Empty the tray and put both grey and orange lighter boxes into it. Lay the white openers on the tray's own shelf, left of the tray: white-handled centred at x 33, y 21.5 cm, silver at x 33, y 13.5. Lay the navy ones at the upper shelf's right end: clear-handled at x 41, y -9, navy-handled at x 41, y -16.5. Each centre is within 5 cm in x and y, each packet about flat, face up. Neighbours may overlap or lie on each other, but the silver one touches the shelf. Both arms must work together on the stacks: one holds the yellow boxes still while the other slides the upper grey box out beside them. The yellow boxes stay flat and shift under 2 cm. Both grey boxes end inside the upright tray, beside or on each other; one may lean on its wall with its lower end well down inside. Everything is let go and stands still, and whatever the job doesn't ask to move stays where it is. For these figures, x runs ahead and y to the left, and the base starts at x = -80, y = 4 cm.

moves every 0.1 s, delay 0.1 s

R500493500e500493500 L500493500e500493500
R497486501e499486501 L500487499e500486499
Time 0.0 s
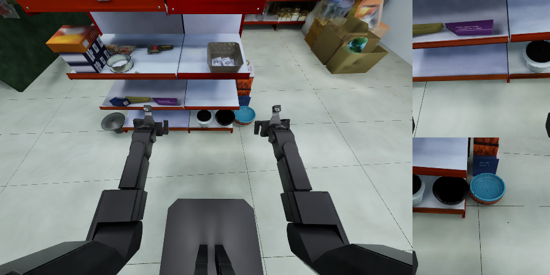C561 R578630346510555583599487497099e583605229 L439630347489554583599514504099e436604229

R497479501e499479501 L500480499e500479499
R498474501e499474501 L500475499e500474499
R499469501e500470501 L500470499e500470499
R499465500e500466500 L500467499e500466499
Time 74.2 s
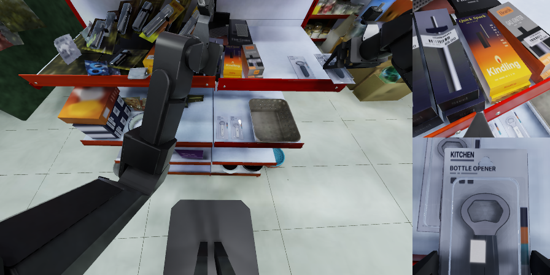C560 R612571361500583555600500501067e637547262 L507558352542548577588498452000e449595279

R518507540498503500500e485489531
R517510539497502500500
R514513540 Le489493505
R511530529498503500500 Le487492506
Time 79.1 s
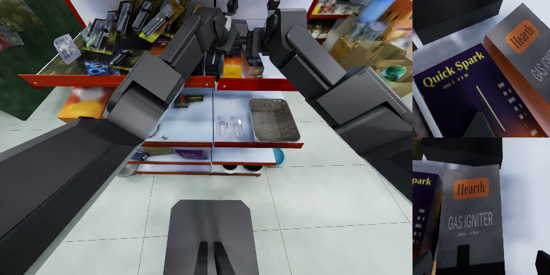C560 R549569382499571571600500501076e599559297 L526573390551571549577487438000e453560308

R496507499
R495509499e501499500
R495512499e501499500
R497512499
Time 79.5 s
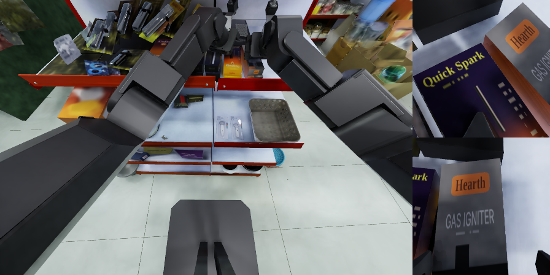C560 R548572382499570571600500501076e599559296 L526573390551571549577488438000e453560308

R500509500
R499512499
R499508499
R498503499
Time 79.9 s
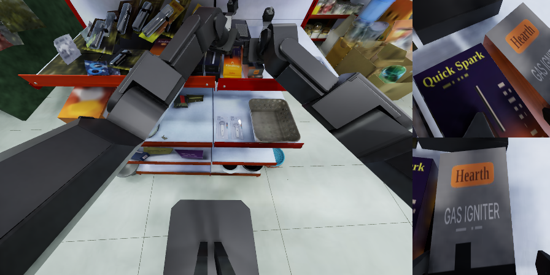C560 R548576382500570571600500501076e599560296 L526573390551571549577488438000e453560308

R498500499
R497500499
R498500499
hold
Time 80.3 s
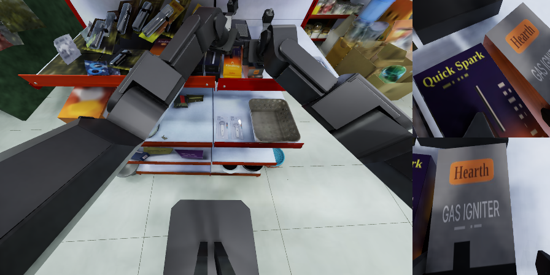C560 R548576382500571571600500501076e599561296 L526573390551571549577488438000e453560308

R499499500500500500460
R499499500500500500460
R500499500500500500460
R500499500500500500460
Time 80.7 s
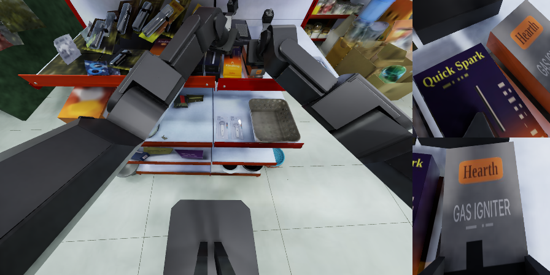C560 R548577382499571571600500501050e599561296 L526573390551571549577488438000e453560308

R500498500500500500460
R500498500500500500460
R500498491
R501498482
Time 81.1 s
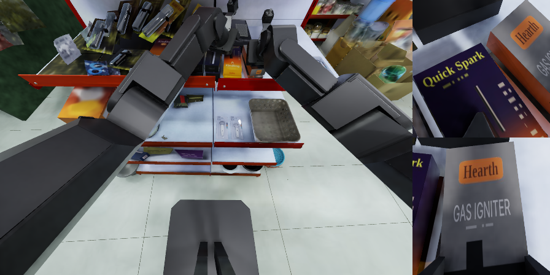C560 R548576381499571570600500501050e599561295 L526573390551571549577488438000e453560308

R502498475
R505498472
R505496469
R504494466
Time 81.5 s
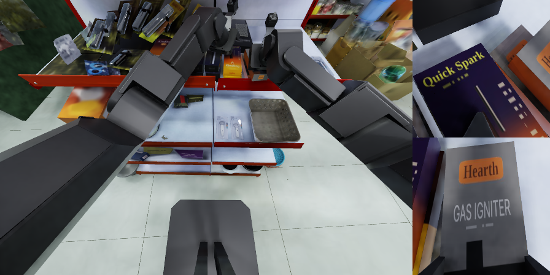C560 R549576372500572570600501500050e603562292 L526573390551571549577488438000e453560308

R503493467e520492490
R503492469503498500490e519488492
R501493481502498499490
R499492493
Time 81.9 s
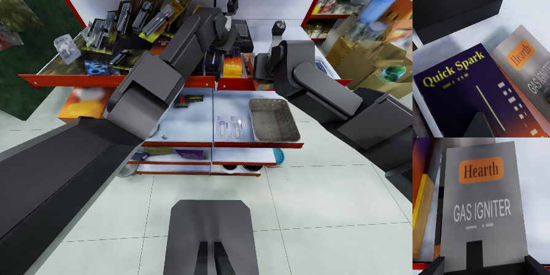C560 R550576360500572570600500500050e609561289 L526573390551571549577488438000e453560308

R499493500
R500493501
R499493501
R499493501
R499493501
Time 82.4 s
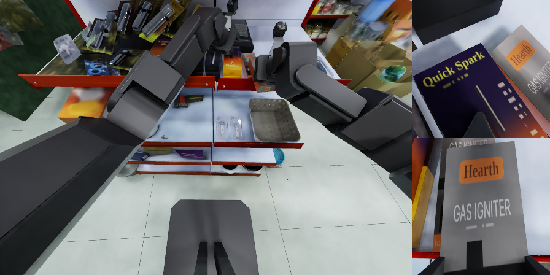C560 R551576359500572569600500501050e610560288 L526573390551571549577488438000e453560308

R500495501
R500497501
hold
hold
